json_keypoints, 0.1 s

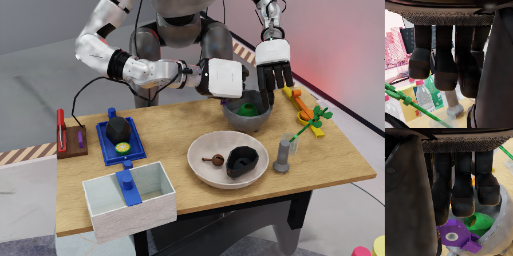R 81 60 306, -78 26 -57, 27 96 6, 16, tips 5 98 210, -9 158 198, -14 78 131, -32 79 122, -51 87 115. L 156 157 263, 23 -30 -93, -73 57 -37, 30, tips -56 -94 195, -71 -171 185, -50 -79 119, -66 -78 108, -83 -83 96. Camera 949 -281 874, -76 22 -62, 28 96 0
{"right": {"points": [174.2, 29.3, 374.4, 75.9, 43.0, 304.7, 85.5, 77.3, 307.0], "thumb": [4.9, 98.2, 210.3], "index": [-9.4, 158.4, 198.4], "middle": [-14.3, 78.3, 130.8], "ring": [-31.7, 79.4, 121.8], "little": [-51.5, 87.1, 115.3]}, "left": {"points": [127.4, 192.5, 374.4, 137.1, 171.1, 254.1, 173.9, 142.2, 272.7], "thumb": [-56.2, -94.3, 195.0], "index": [-70.6, -171.4, 185.4], "middle": [-49.7, -79.3, 119.1], "ring": [-65.6, -78.4, 108.1], "little": [-83.2, -83.2, 95.7]}}

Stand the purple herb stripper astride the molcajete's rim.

{"right": {"points": [175.2, 28.8, 373.5, 79.2, 51.2, 304.3, 84.9, 70.4, 305.4], "index": [-9.4, 158.1, 198.4]}, "left": {"points": [127.2, 192.7, 374.2, 135.4, 172.5, 253.1, 175.2, 141.4, 273.1], "thumb": [-56.3, -94.5, 195.0], "index": [-70.6, -170.6, 185.4]}}
